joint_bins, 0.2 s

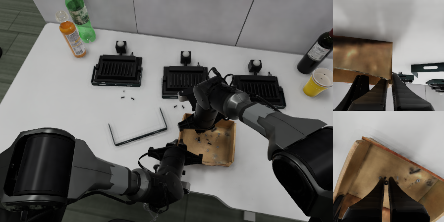R joints 40 118 -76 -3 55 11, 300 -77 49, 0 -1 -100, 47 -89 1, 6. L joints -76 118 -57 78 48 38, 241 -20 50, 73 -4 -68, -2 100 -8, 6. Camera 13 -28 705, 45 9 -89, 19 -98 0

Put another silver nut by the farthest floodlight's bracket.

128 128 127 128 129 128 2 128 128 128 128 128 128 8
